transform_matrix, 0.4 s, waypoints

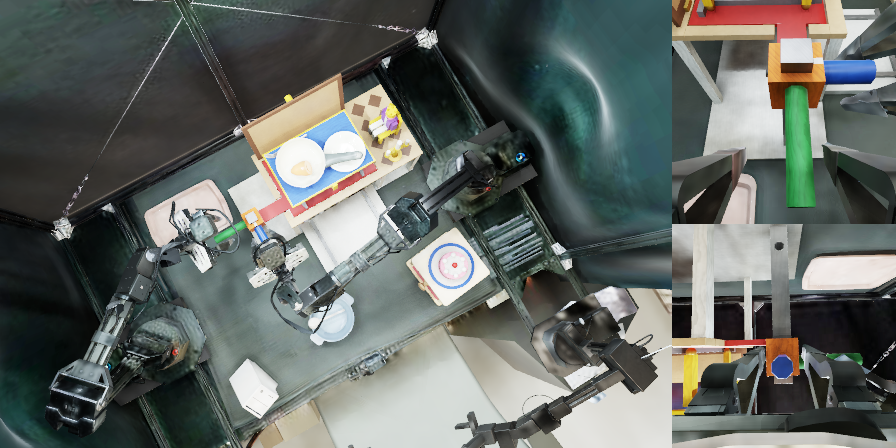R 100 95 186, 91 4 -41, -2 100 3, 38. L 159 169 198, 2 -71 -70, -100 -2 -1, 54. Camera -109 9 1459, 12 -7 -99, -48 -88 0
right matrix: -0.412 -0.024 0.911 0.100 0.021 0.999 0.036 0.095 -0.911 0.034 -0.411 0.186; gripper: 0.038
left matrix: 0.006 -1.000 0.017 0.159 -0.704 -0.016 -0.710 0.169 0.710 -0.008 -0.704 0.198; gripper: 0.054

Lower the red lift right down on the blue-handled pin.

right matrix: -0.398 -0.023 0.917 0.101 0.034 0.999 0.040 0.095 -0.917 0.047 -0.397 0.191
left matrix: 0.005 -1.000 0.016 0.159 -0.704 -0.015 -0.710 0.169 0.710 -0.007 -0.704 0.198
